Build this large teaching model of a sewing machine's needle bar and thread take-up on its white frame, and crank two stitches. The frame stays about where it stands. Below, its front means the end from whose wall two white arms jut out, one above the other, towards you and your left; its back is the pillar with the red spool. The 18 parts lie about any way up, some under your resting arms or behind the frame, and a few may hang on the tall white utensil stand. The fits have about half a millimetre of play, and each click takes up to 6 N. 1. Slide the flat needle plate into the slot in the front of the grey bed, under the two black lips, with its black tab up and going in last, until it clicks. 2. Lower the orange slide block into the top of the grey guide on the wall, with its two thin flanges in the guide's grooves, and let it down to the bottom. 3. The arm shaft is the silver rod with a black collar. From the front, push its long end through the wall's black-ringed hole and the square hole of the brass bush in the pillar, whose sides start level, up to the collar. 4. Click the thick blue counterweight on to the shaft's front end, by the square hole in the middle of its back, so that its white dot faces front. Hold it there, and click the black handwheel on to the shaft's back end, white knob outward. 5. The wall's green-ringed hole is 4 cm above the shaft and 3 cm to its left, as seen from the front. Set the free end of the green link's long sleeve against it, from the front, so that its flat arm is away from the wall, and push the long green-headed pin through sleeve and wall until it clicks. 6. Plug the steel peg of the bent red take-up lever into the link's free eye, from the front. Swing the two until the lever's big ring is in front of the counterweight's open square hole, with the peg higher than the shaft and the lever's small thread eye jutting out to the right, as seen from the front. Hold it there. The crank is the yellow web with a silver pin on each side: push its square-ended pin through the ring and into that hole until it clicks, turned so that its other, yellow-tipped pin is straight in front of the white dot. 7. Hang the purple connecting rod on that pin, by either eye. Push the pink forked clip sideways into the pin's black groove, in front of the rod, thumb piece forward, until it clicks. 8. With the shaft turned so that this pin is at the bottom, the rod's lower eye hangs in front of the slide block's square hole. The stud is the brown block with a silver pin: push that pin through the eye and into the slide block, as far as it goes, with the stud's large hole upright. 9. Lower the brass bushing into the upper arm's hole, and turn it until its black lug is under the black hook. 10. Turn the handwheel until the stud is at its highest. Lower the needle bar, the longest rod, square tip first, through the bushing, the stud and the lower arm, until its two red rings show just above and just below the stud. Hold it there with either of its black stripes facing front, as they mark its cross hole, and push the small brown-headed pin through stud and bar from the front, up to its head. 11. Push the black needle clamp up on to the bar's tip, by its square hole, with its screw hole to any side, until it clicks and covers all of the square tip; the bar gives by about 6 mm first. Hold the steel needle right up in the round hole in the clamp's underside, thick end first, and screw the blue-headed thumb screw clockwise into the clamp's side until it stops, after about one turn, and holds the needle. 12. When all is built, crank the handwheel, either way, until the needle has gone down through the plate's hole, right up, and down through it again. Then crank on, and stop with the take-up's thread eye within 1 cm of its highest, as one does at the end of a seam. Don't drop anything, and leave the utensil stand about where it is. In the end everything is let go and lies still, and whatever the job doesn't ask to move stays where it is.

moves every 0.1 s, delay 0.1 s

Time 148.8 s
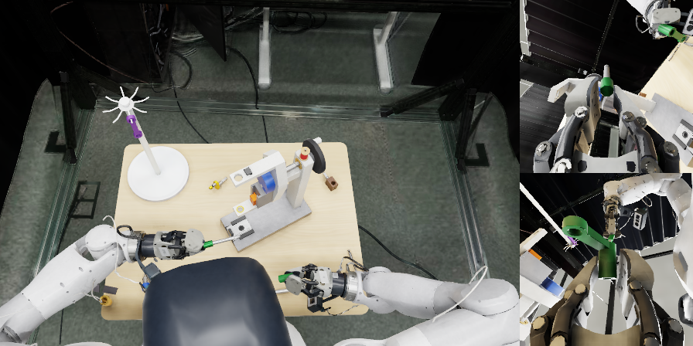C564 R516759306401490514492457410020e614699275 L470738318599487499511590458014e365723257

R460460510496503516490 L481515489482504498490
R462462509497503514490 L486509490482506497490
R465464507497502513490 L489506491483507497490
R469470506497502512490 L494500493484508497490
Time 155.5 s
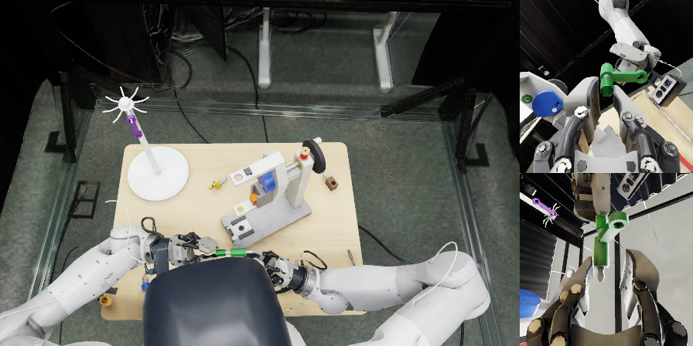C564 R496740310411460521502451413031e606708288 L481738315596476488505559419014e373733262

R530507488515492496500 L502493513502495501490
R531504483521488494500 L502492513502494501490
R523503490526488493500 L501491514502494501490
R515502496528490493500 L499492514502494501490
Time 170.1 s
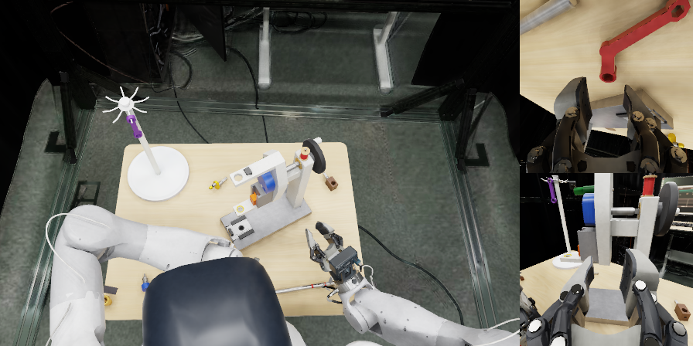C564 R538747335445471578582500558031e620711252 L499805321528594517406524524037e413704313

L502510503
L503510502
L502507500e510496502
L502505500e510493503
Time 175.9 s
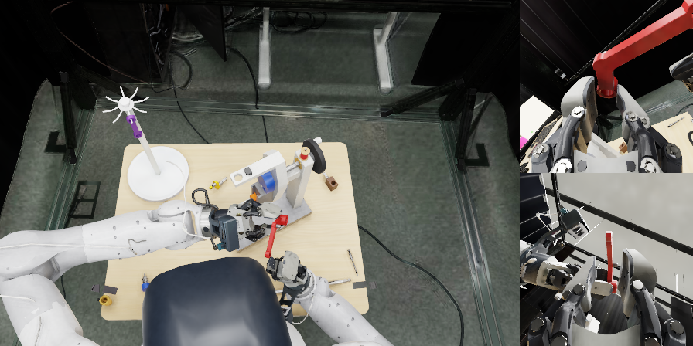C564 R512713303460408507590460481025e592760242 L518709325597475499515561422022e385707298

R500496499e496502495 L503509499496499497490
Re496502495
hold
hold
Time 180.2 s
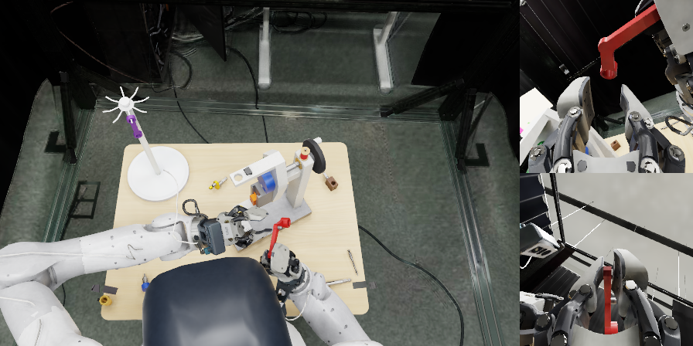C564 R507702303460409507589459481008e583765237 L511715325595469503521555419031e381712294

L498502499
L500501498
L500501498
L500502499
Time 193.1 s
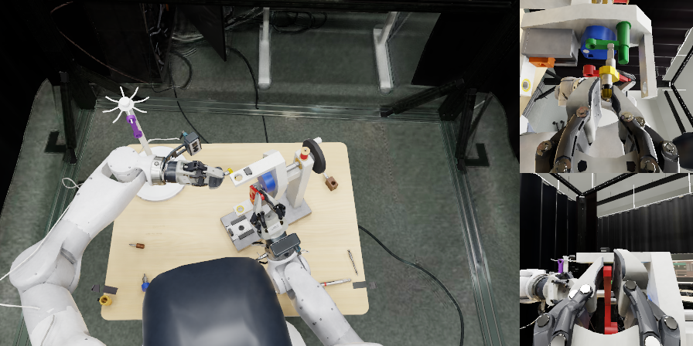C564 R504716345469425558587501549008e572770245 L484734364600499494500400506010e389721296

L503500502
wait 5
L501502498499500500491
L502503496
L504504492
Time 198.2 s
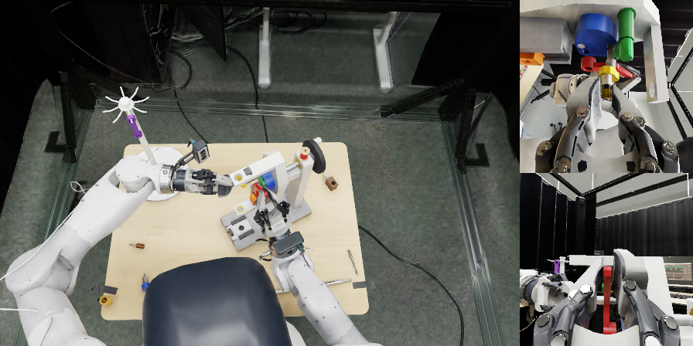C564 R506715346468424557588499547008e574769246 L489733357600499494500400506010e387722294

R504501503
R504500503
R506500503
R506500503
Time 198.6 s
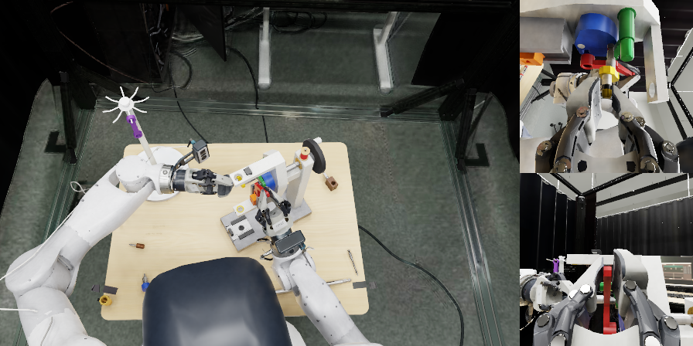C564 R507715347468424557588499548008e574769246 L489733357600499494500400506010e387722294

R504501503
R503501503
hold
hold
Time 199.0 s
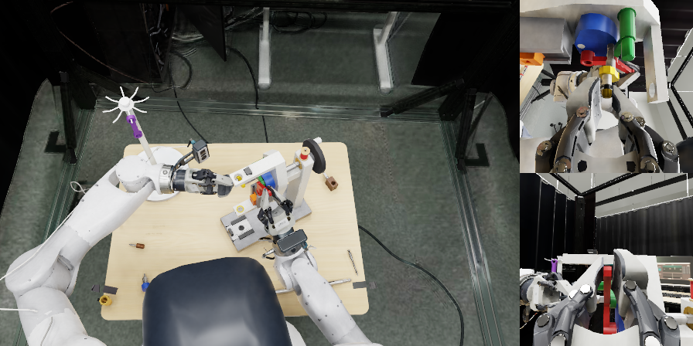C564 R508715347468424557588499547008e575769246 L489733357600499494500400506010e386722293

hold
L497500498
L494500496
L489501493
L487501491
R500501500 L494507491
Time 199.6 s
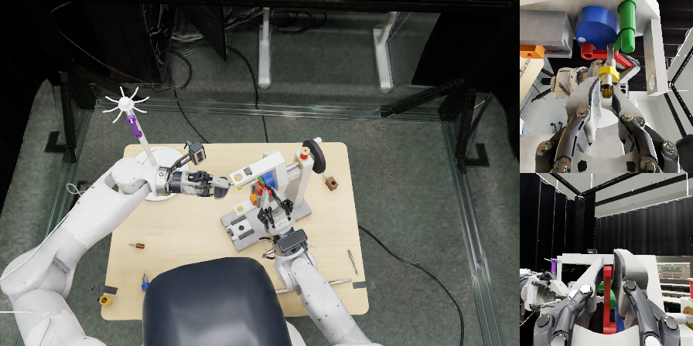C564 R508716347468425557588499547008e575769246 L486733355600499494500400506010e385722292

L502512491
L504510494
L504510494
L504510494
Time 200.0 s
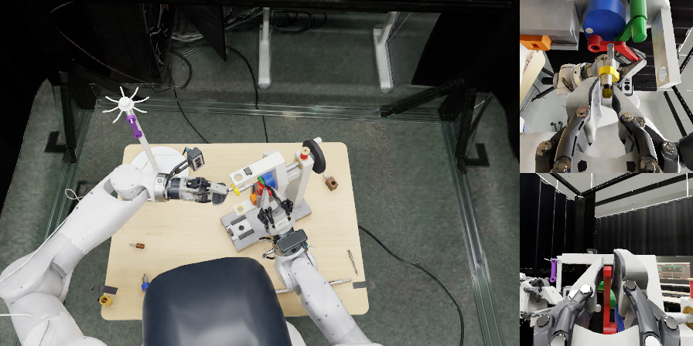C564 R508716347468425557588499547008e575769246 L485736353600499494499400506010e383723290

L504512493
L503508496
L503506497
L503506497
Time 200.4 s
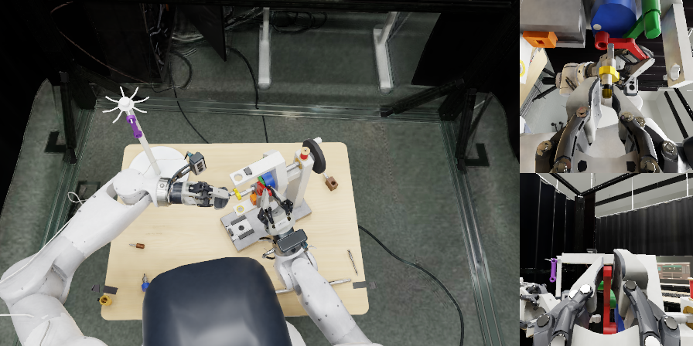C564 R508716347468425557588499547008e575769246 L487739351600499494499400506010e383725289

L503507496
L503506496
L503506496
L502506496
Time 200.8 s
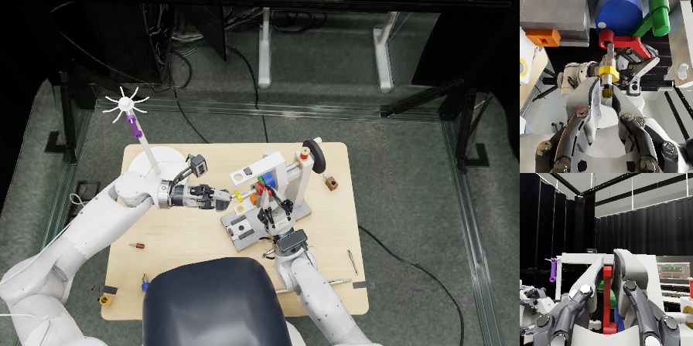C564 R508716347468425557588499547008e575769246 L487741350600499494499400506010e383725288

L502505497
L501503499
L501502499
hold
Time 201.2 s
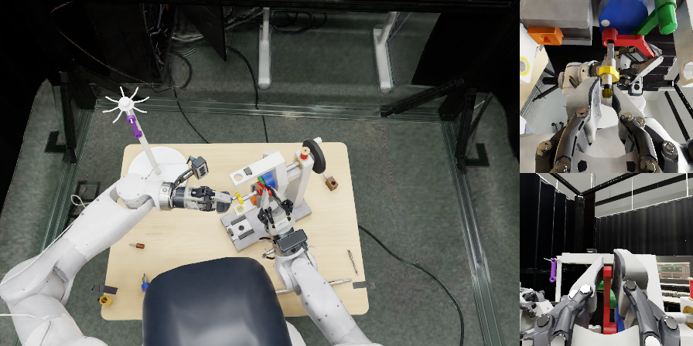C564 R508716347468425557588499547008e575769246 L488742349600499494499400506010e383726288

hold
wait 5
L502500501499500501491
L505500502
L508499504
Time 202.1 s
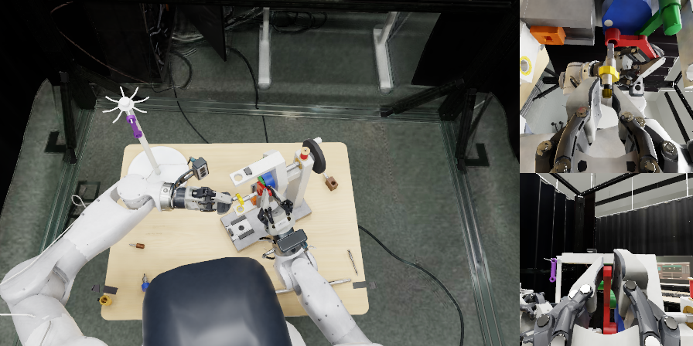C564 R508716347468425558588499547008e575769246 L488743349600500494500400507010e384726288

L509499506
L508500506
L506500505
L505500504
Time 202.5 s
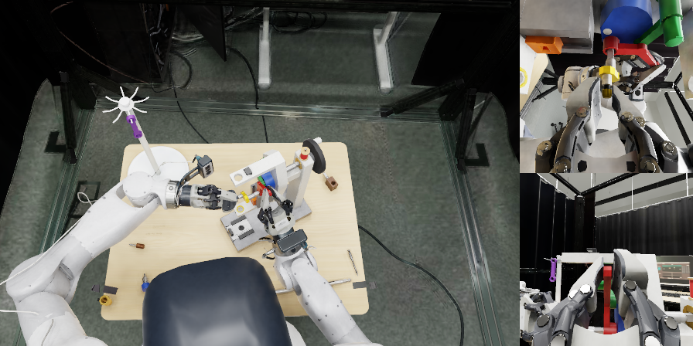C564 R508716347468425558588499547008e575769246 L492742351600500494500400507010e386726290

L505500504
L505500504
L505500504
L504500503
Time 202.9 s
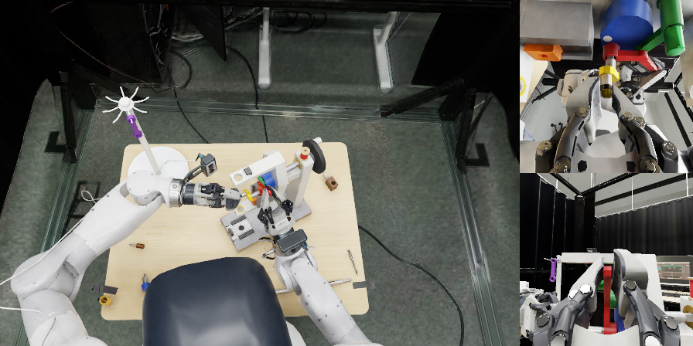C564 R508716347468425558588499547008e575769246 L494742352600500494500400507010e388727292

L502500502
hold
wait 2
L503500502
L505500504
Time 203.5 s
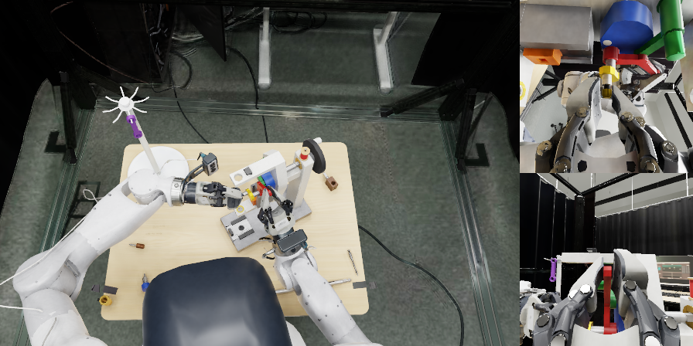C564 R508716347468425558588499547008e575769246 L495742353600500494500400507010e389727292

L506500504
L505500503
L504500503
L506500504
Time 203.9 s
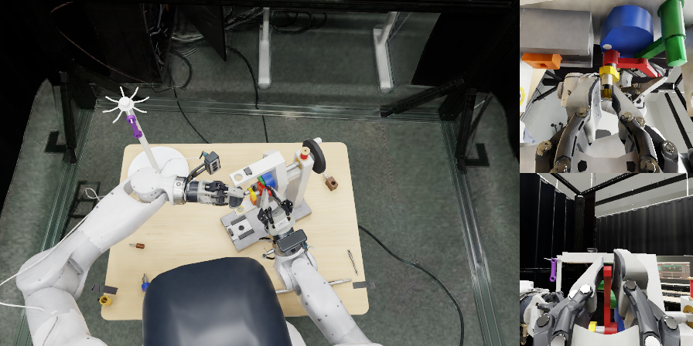C564 R508716347468425558588499547008e575769246 L496743353600500493500400507010e390727293

L507500505
L507499504
L505499503
L504499503
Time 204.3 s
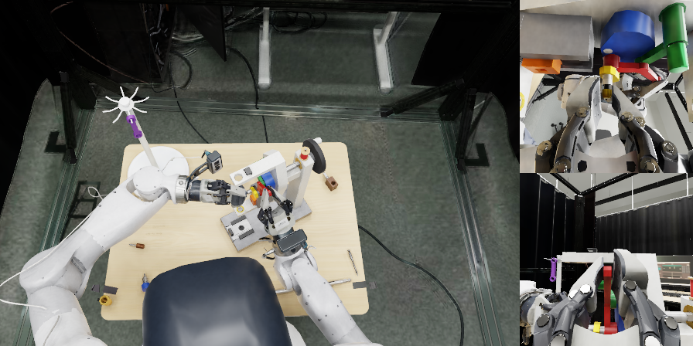C564 R508716348468425558588499547008e575769246 L497743354600500493501400507010e391727294

L503499502
hold
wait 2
R500500500500500500514
R500500500500500500512
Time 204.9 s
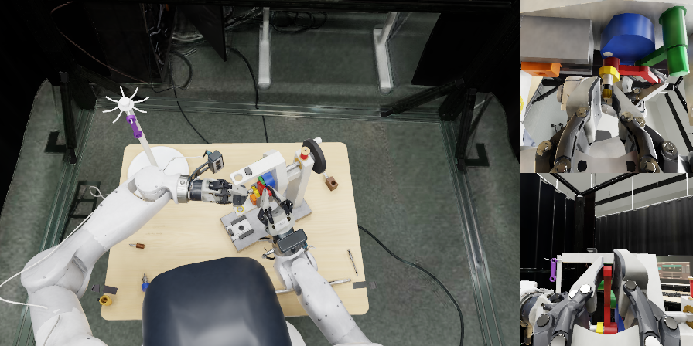C564 R508716347468425558588499547009e575769246 L498743355600500493500400507010e392727295

R500500500500499500509
R499502500
R499502500
R499502501
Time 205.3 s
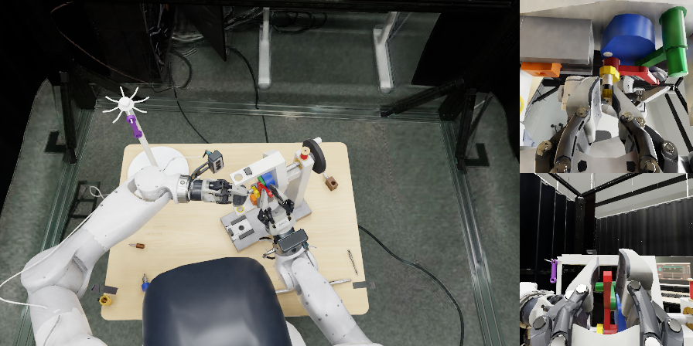C564 R508715347468424557588499547018e575769246 L498743355600500494501400507010e392727295

R501508497
R503512493
R503515493
R501510496
R501509497
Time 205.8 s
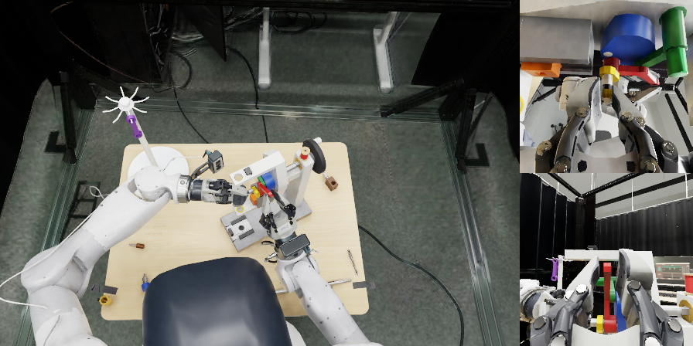C564 R510718345468424557588499547018e576769244 L498743355600500494501400507010e392727295

R501509496
R501510496
R501509496
R501509496
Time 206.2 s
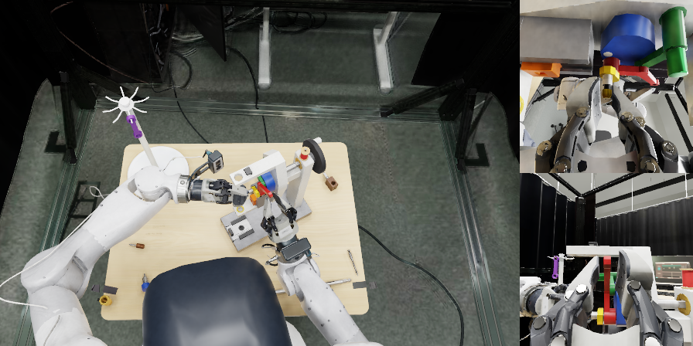C564 R511720343469424557588499547018e577768242 L498743355600500494501400507010e392727295

R501509496
R500508498
R499506499
R499504500
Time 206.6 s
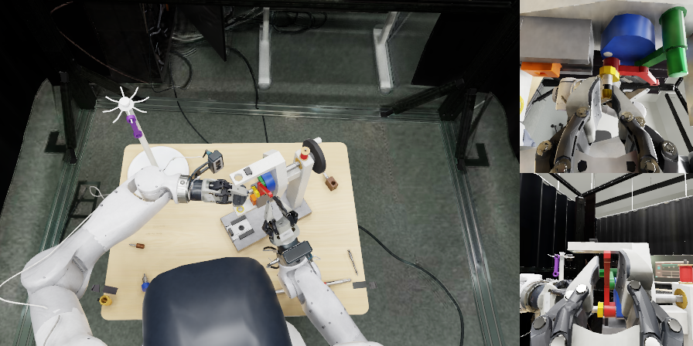C564 R511722342469424557588499547018e577768241 L498743355600500494501400507010e392727295

R499503500
R498503500
R498503500
R498503500
R498503500
R498503500
R499503500
R499502500
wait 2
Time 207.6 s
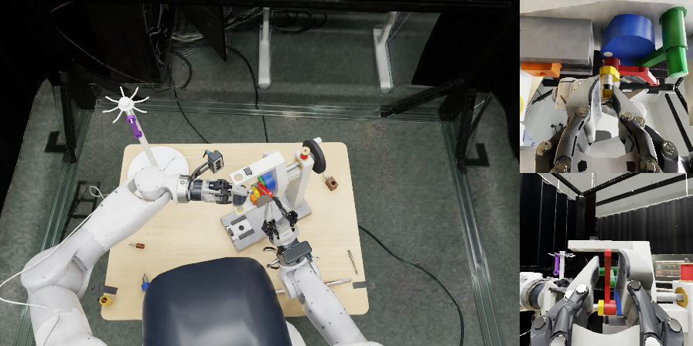C564 R511722343468424557588499548018e577768241 L498743355600500494501400507010e392727295

L500499501499500500514
L500499501499500500512
L500499500500500500509
hold
hold
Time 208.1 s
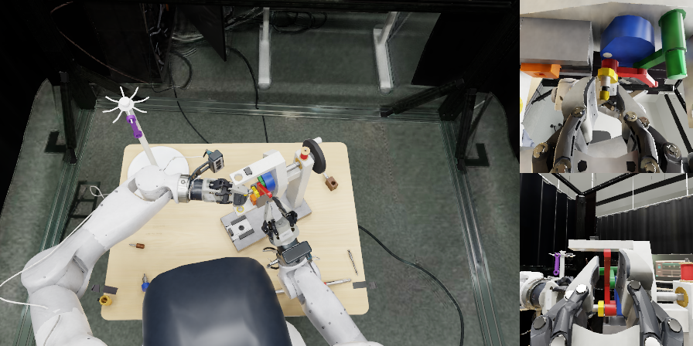C564 R511722342468424557588499548018e577768241 L499742355600500494501400508021e392727295

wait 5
L495500500
L489500501
L481500502
L475499503
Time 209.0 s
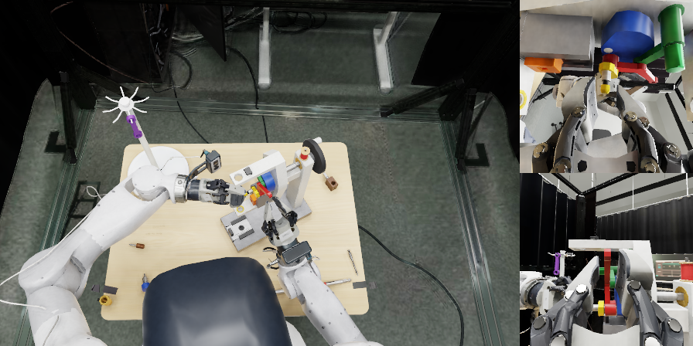C564 R511722342468425557588499548018e577768241 L495743354600501493501400507021e389727293

L471499504499491494500
L470499505499483488500
L474501502497478484500
L480499502495475482500
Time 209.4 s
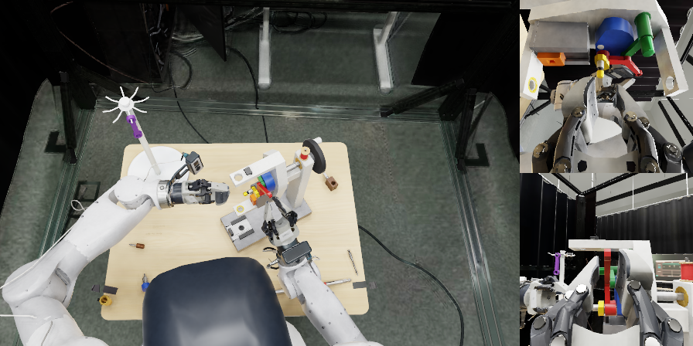C564 R511722342468425557588499548018e577768241 L484741357599489510489401507021e383729285

L484498500494475482500e490524458
L485497499493476482500e496525461
L484494501493475481500
L484494501493475481500
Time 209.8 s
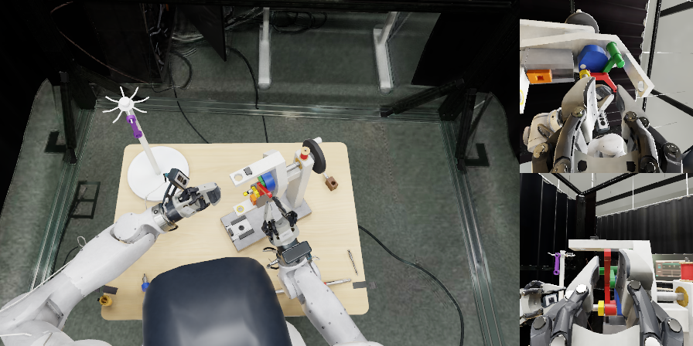C564 R511722342468425557588499548018e577768241 L477740359583468546462408505021e379737271

L484493501493476481505
L484492501492476481505
L481491502492477480505
L479490502492478479500e530531473
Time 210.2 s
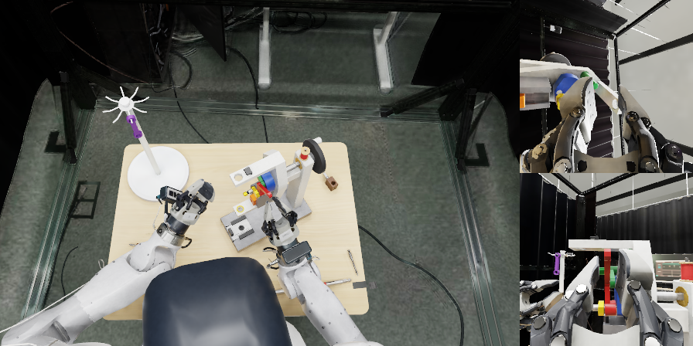C564 R511722342468425557588499548018e577768241 L469736361545456577436424494026e385746260

L476490505491478478500e537533472
L471490506491478476500
L468488507491480476500
L466487508491481475500e545522483
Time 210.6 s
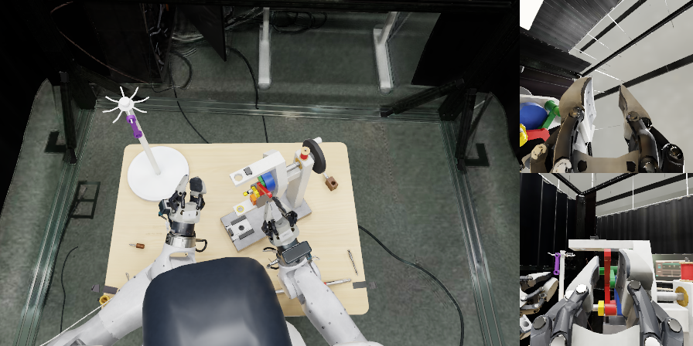C564 R511722342468425557588499548018e577768241 L460732364510458590421442482027e396756252

L462484510491483474500e549520485
L457487513490485472500
L454486517490488472500
L455484519491490472500e536506512
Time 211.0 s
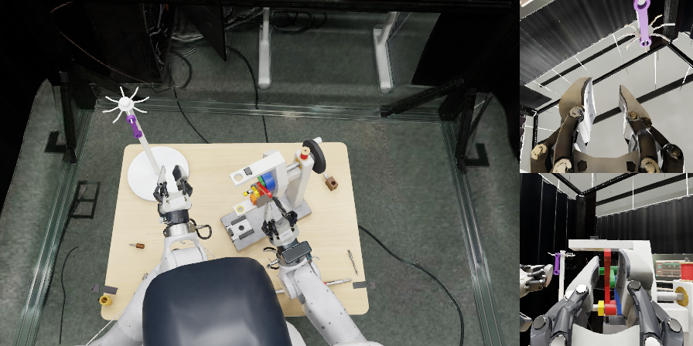C564 R511722342468425557588499548018e577768241 L445727369477475594410470470027e413762249

L460484521493493476500e533503516
L465489522494495480500
L472493523495497486500
L479495524497498491500
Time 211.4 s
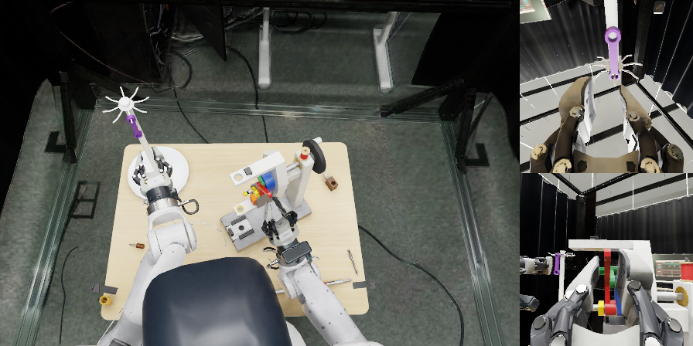C564 R511722342468425557588499548018e577768241 L430722379464497593407497464027e423763257

L488498515498498496500
L495500505
hold
hold
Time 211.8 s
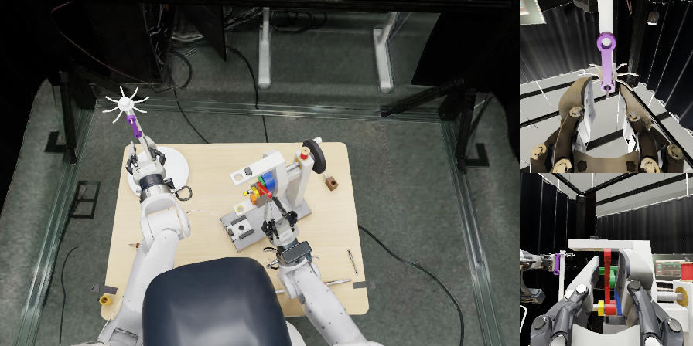C564 R511722342468425557588499548018e577768241 L428721383463499593407499463027e424762262

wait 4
L498500504
L497500508501499500500
L495499514
L494499516501498500500
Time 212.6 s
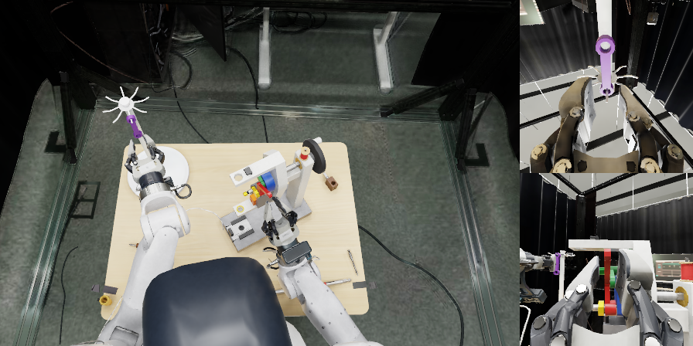C564 R511722342468425557588499548018e577768241 L427722385462499592408500462027e425762263

L495498512
L496498510
L496498509
L496498509
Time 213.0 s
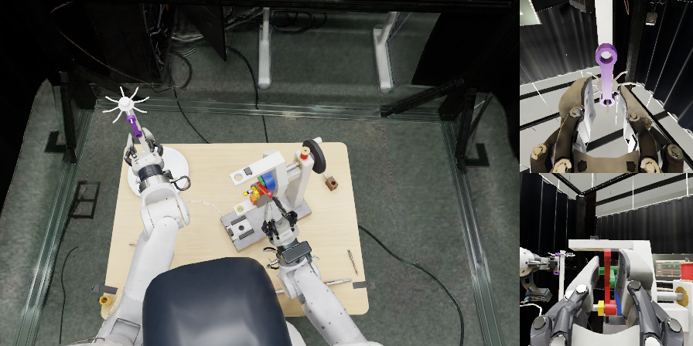C564 R511722342468425557588499548018e577768241 L425722389460499592408500460027e425760266

L498498505
L498499504
L498499505
L497498506
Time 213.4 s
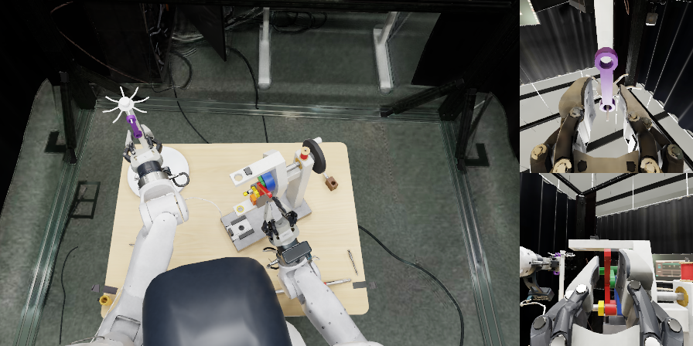C564 R511722342468425557588499548018e577768241 L424722392460499592408500460027e425760268

L497498506
L497498506
L499499504
L500498502
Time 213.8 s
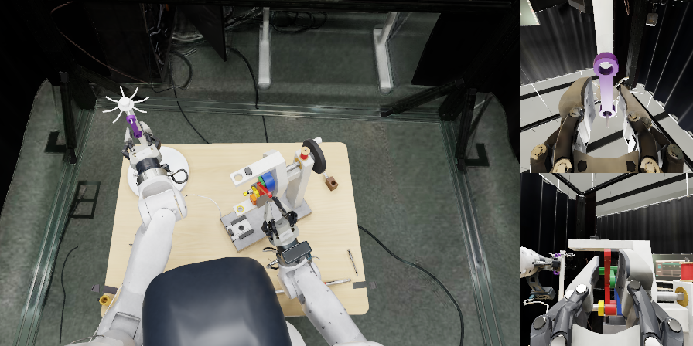C564 R511722342468425557588499548018e577768241 L423722394460499592408500460027e425759270

L500499500500500500474
L500499500500500500473
L500498500501500500485
L500499500501500500487
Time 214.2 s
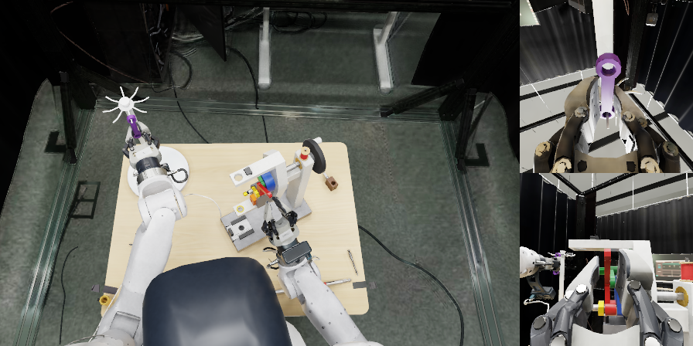C564 R511722342468425557588499548018e577768241 L423722394460499592408500460014e425759270

L500500500500500500487
L500500500500500500487
hold
hold
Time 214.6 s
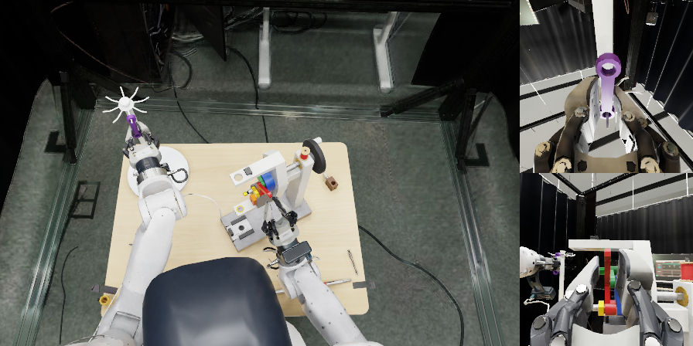C564 R511722342468425557588499548018e578768241 L423721394460498592408500460014e425759270

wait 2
R502501499 L501498498
R503502499 L502497496
R505504499499500499500 L505495492
R506505499498500499500 L506495489
R507505498497500499500 L507495486
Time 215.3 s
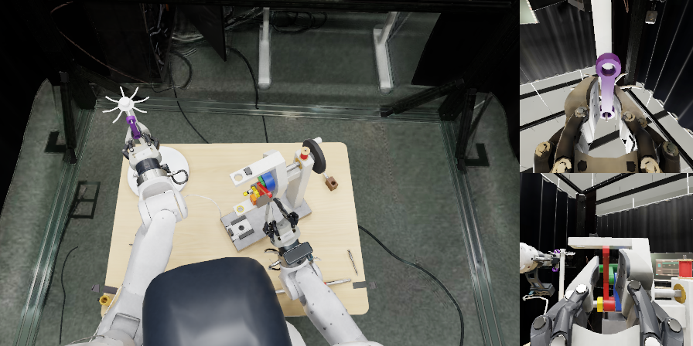C564 R512724342467426558588499548018e579767240 L424720391460498591409500460014e425760268

R507505498497500498500 L508496485
R508505498497499498500 L511496481500501502490
R508505498497499498500 L514496478501501504490
R509506498496499498500 L520499480505501515490
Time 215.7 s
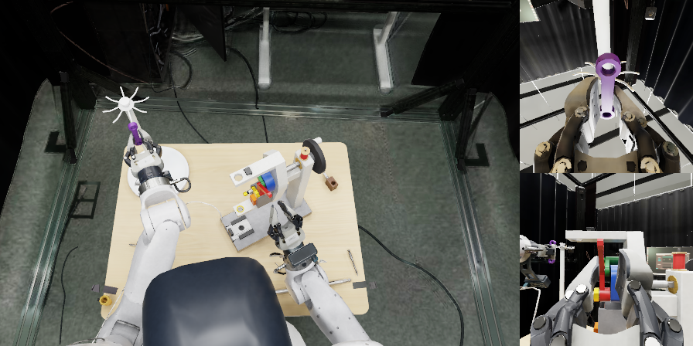C564 R514726341465429561587499549018e583765237 L426718385460497591409498460014e424761265

R509506498496499498500 L525502484508501525490
R509506497496499497500 L529510489507502530490
R509507497496499497500 L530513493507501530490e492502484
R510507497496499497500 L529515495508501530490e496502487
